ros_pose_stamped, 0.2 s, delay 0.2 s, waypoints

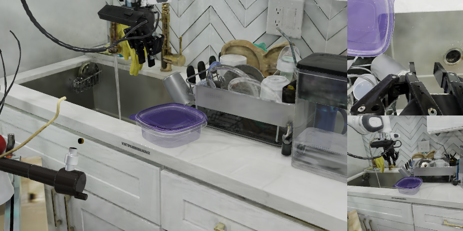R 462 82 177, 12 11 -99, -53 85 3, 34. Camera 164 -1197 557, 26 88 -39, 96 -28 0
pose: {position: {x: 0.4616, y: 0.0825, z: 0.1770}, orientation: {x: -0.271, y: 0.959, z: 0.036, w: 0.070}}
gripper: {position: 0.0340}

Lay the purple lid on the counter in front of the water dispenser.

pose: {position: {x: 0.4572, y: 0.0117, z: 0.1560}, orientation: {x: -0.235, y: 0.972, z: 0.008, w: 0.019}}
gripper: {position: 0.0347}
